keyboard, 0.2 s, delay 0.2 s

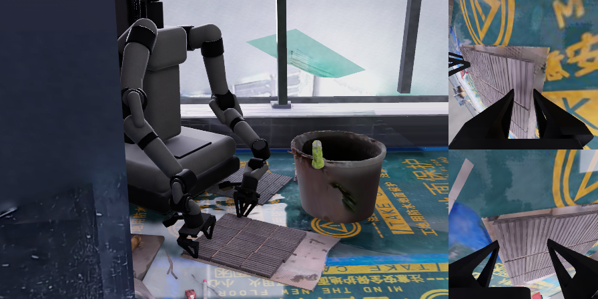R -70 853 1459, 22 96 15, 44 -24 87, 89. L 61 854 1669, -25 83 -50, 37 56 74, 35. Camera 878, 0 34 94, 100 0 0

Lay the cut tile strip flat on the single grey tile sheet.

R> d2 r1 w4 L> x1
